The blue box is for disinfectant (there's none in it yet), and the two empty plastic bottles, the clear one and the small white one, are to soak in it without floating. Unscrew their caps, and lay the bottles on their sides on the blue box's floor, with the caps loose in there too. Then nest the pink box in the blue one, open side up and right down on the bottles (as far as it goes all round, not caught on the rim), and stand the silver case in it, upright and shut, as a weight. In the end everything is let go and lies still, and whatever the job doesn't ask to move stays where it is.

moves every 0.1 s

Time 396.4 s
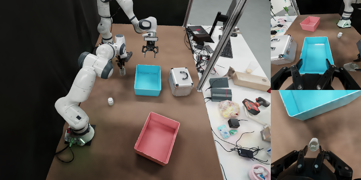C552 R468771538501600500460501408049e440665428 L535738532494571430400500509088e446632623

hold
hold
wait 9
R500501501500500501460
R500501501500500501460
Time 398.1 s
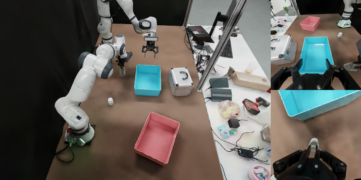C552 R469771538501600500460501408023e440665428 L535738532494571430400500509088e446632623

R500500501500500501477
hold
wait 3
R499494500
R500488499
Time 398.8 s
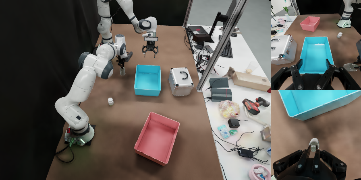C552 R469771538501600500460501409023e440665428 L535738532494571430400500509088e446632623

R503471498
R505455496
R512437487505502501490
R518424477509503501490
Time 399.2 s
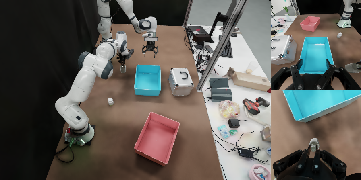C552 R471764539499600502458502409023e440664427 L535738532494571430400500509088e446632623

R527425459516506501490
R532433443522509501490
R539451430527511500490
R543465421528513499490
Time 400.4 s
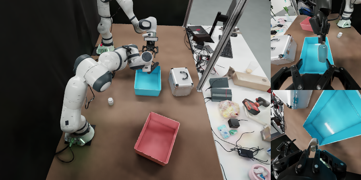C552 R525737511504576565432550447023e447645391 L535738532494571430400500509088e446632623

R537502507509502499490 L500503497
R526500506507501499490 L499506493
R513498505504501498490 L499514485
R505496504502500498490 L499521478
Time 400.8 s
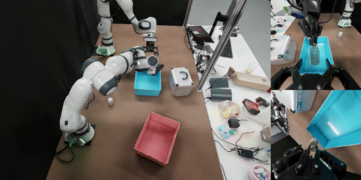C552 R534738512505572570430552451023e454650390 L534739530494572431400501509088e447632622

R500496503 L500528472
R498496502 L502532468
R498497501 L504529472
R498498500 L507523475
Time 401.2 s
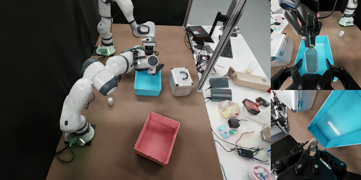C552 R534737513505571570431553451023e454650391 L532746524494573432400500508088e450634620

L510514482497501500500
L511508487497501500500
R498500498 L510504490497501500500
R498500498 L509503491497500500500
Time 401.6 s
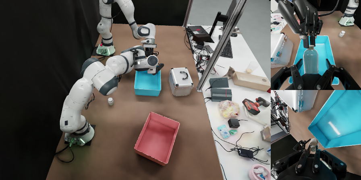C552 R534737513506570571431554451023e454650391 L532748522494573432400499508088e453635619

R497501498 L508503492497500500500
R497501498 L508503492497501500500
R498501497 L507504493
R498501497 L506503495
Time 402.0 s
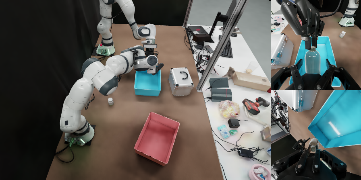C552 R534737513506570571431554451023e454650391 L533749521494572430400500508088e455636618

R499500496 L504502497
R500500497
R500499497
L498498502
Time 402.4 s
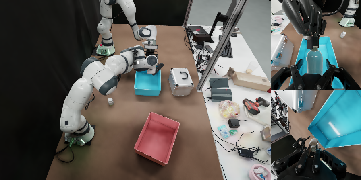C552 R534737513506571570432554451023e454649391 L535750520493571430400500509088e457637618

L498498502
L498498502
L498498502
L498498502
L498498502
L498498502
L498498502
L498498502
L498498502
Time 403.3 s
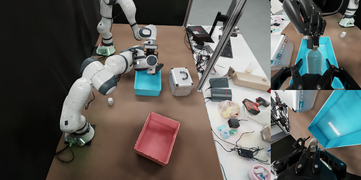C552 R533737512506571570432554451023e453649391 L535749520493571430400499509088e457637618

L498498502
L498499502
L498500502
L498501502
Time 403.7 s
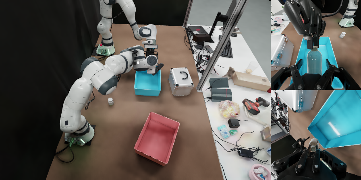C552 R533737512506571570432554451023e453649391 L534749520493571430400500509088e456636618

L498501502
hold
hold
hold
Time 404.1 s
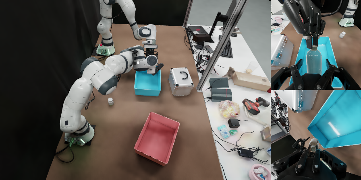C552 R533737512506571570432554451023e453649391 L534749520493571430400499509088e456636618

hold
hold
L499500500500499500460
L498500500500499500460
L498500500500499500460
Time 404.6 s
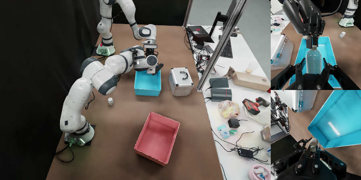C552 R533737512506571570432554451023e453649391 L534749521493571430400499509062e456636618

L498500499500500500460
L499500499500500499460
L499500499500500499460
L499500499500500499460
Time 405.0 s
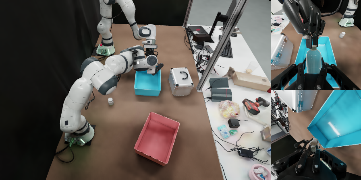C552 R533737512506571570432554451023e453649391 L534749521493571430400499509055e455636618

hold
R501500501500491490490
R502500500499481480490
R502500500498465465490
R502500500497454454490
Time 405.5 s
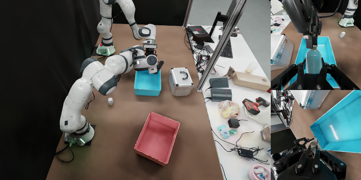C552 R533737513506571570449563441023e453649390 L533749521494571430400500509055e455636618

R502502500496448447490
R502504500496445444490 L501502499
R502505500496444443490 L501503500
R502505499496444443490 L501502500
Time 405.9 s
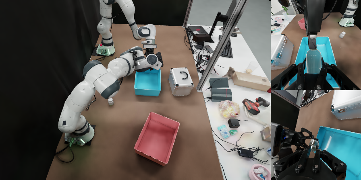C552 R533736513505571570534565432023e457651386 L533749521494571430400500509055e455636618

R502505498497444443490 L501502500
R503505497497443442490 L501502500
R503505497497446445490 L501503501
R504506497498449448490 L501503501
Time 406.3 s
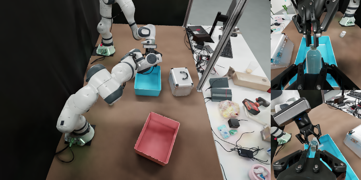C552 R533736513504572569592525469023e462655381 L533750521495572430400501508055e455636618

R504504495499465464490 L501505503
R505502492501480479490 L501507505
R505496487501491488490 L501508507
R505492483501496492490 L501510509
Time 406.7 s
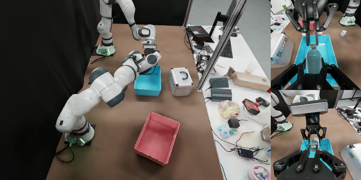C552 R533736513504571570599505490023e464657378 L533751523495572430400501508055e455636618

R503488475499498494490 L501509508
R498485472498498495490 L502507506
R491496469490497496490 L503504504
R486510465483497497490 L504502502
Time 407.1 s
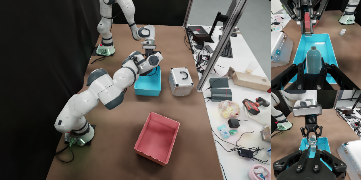C552 R535734506503573569599505490023e462655374 L533753524495572431400501509055e455636619

R482529461474497498490 L504502501
R482542458467498498490 L504501500
R483550457463499498490 L504501500
R484550458462500498490 L504501500
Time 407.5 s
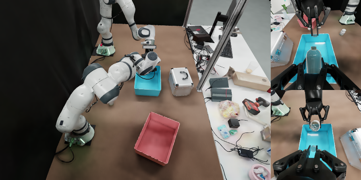C552 R529748494499590543600505492023e457650380 L533753525495572431400501509055e455636619

R487551460463500498490 L504501500
R491553461464500498490 L503501500
R495560468471499498490 L503501498
R498568475477499498490 L503500497
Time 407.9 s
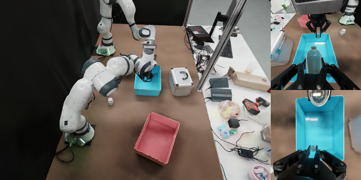C552 R524763482499600509600502491023e456651390 L533754525494571430400500509055e456636619

R502571486486499498490 L502499497
R504574493493499499490 L502499498
R506565499497499499490
R508555502
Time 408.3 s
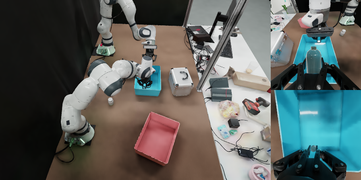C552 R523783478497600500599503490023e461658395 L534753525494571430400500509055e457636619

R507539505500498497490
R506527506500498497490
R505515507500498497490
R504508507500498497490
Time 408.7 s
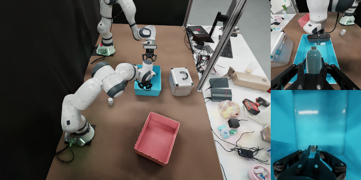C552 R523790478497600500599503490023e464662396 L534753524494571430400500509055e457636619

R504506507500498497490
R504506506500498497490
R503507505500498497490
R502507505500498497490
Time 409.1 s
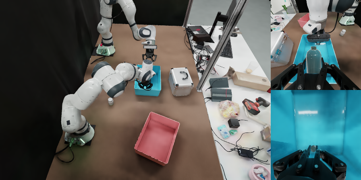C552 R524790478498600500600502491023e464662397 L534753524494571430400500509055e457636619

R501507505
R500505504
R500503503
hold
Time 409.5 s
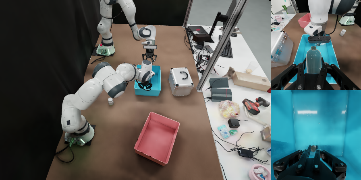C552 R524792479500600500600500492023e464664397 L534753525494571430400500509055e457636619

hold
R501498500
hold
hold
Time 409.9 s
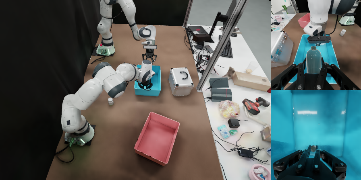C552 R524792480500600500600500492023e465664397 L534753525494571430400500509055e457636619

R499500498
R499500498
R499500498
R499500498
R499500498
R499500498
R498500499
R498500499
R498500499
R498500498
R499500498
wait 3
